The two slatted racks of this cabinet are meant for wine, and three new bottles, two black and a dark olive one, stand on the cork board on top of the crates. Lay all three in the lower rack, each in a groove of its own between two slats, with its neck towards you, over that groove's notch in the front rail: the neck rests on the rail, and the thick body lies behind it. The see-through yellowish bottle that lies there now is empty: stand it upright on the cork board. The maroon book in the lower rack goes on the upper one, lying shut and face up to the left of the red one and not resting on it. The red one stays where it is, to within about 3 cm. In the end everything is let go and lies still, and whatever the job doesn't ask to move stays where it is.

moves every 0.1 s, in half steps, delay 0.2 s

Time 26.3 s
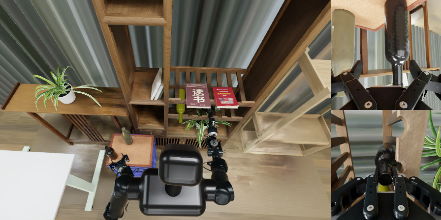C558 R595812431507511599501401511030e583771317 L405843355451548573417499445086e431778258

R500506498 L474512494
R500506498 L480508497
R500506498 L482508495
R500506500 L482508495
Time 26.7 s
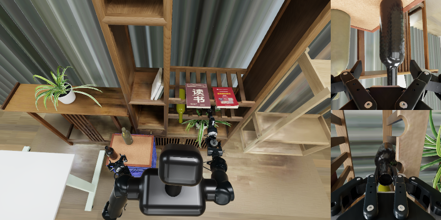C558 R595812432507511599501401511030e583770318 L401844355451549572417500444086e429777258

R500506500 L480508495
R500506498 L480508497498498498500
R500506498 L488506497
R500506498 L494504498e508502499
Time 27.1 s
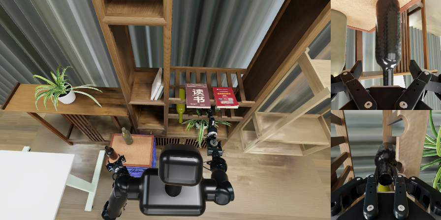C558 R595812432507511599501401511030e583770318 L397845354451549572417500444086e428777259

R502506498 L496504498e508502499
R502506498 L498506494
R502506498 L498506494
R502506498 L498506496
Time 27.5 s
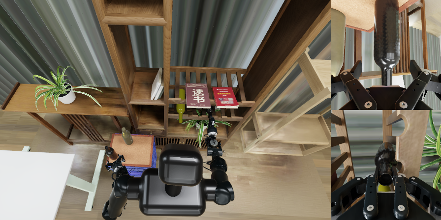C558 R595812432507511599501401511030e583770318 L397845355451549572417500444086e428777259

R502506498 L498506496
R502506500 L498506496
R502506500 L496506496
R500506498 L498506496
R500506498 L498502498
R500506498
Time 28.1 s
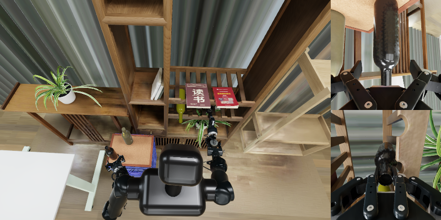C558 R595812432506511599501401511029e583770318 L396845354451550572417500444086e428777259

R500506498
R502506498
R502506498
R502508498496500502515 L489512511
R502510500494500502515 L478520527
R502510502494502500530 L471524536
R502508504496502500520 L469526540
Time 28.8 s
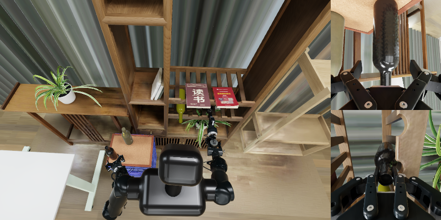C558 R595813432506513599501401513036e583770318 L395847356451550571418500443086e428778261

R500508506496500500529 L467528542
R502506506496500500520 L469528544
R502506504496500502519 L469528544e510514565
R500508500494500502509 L469528544e511512569
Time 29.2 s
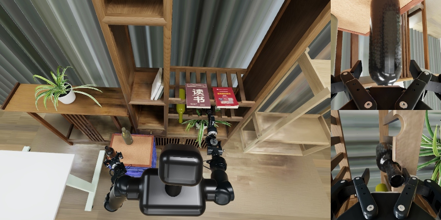C558 R595814433506515599501401515073e582769319 L389853364451550571418500443086e428781272

R501508486496502500505 L484518525500498500460
R504506472 L495504508500500500460
R501512452 L502502500500500500460
R500510440 L500504498500500500460
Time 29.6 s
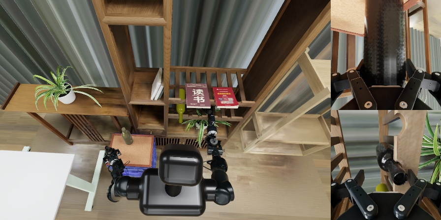C558 R595813433507516598502401516086e583770318 L384857371451550571418500443074e429783282

R498510436 L500504496498500500460
R496506438e539514433 L500504496498500500460
R494500441e536508438 L500490498
R493500449 L500480496
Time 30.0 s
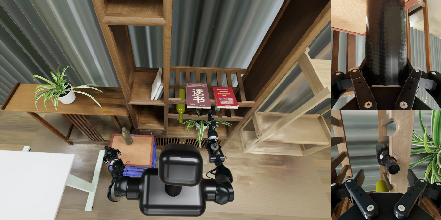C558 R594813421507516598502401516086e591777303 L384857371451550572418500443068e429783282

R497500462 L498476500
R498500472 L498474502
R498500478 L498472502
R497500482 L498474502
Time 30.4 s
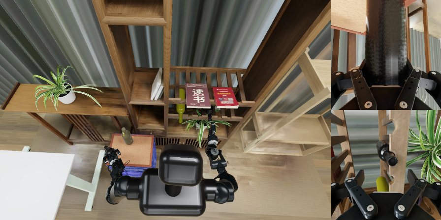C558 R593812412507517598502401516086e596778293 L385854370451551571418500443068e428782279

R499502484 L498478502
R501502486 L498480502
R501502486 L496482502
R501500488 L496482502
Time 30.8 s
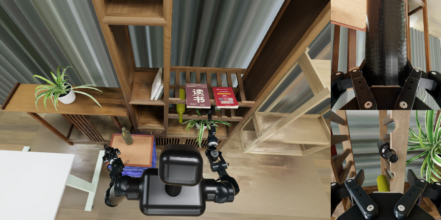C558 R592810409507516598502401516086e597778290 L385850370451551571418500443068e427781276

R501500488 L496480502
R503504492 L496486502
R504506496 L496492502
R504506498 L496496502
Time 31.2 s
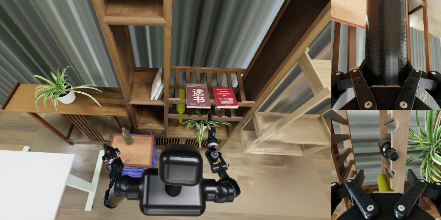C558 R591809407506517598502401517086e598778288 L385847370451551571418500443068e426781274

R504506498 L496496502
R504506498 L496496502
R504506498 L496496502
R504506498 L496496502
R502504498 L498496502
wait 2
